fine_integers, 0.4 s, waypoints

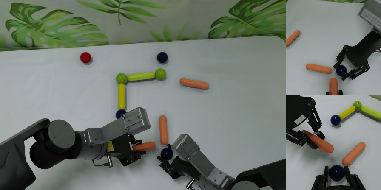R 301 -44 26, 60 50 -62, 64 -77 0, 35. L 319 30 67, 8 -64 -76, -99 -13 0, 21. Camera 115 49 830, 42 -6 -91, -14 -99 0
30116,-4365,2643,-24300,-8861,-11791,3519,31880,2980,6654,19449,-17038,7135,2128

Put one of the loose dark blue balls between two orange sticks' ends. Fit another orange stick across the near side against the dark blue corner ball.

30033,-4295,1982,-24257,-8880,-11785,2828,31581,2947,6336,18281,-18010,6712,1488
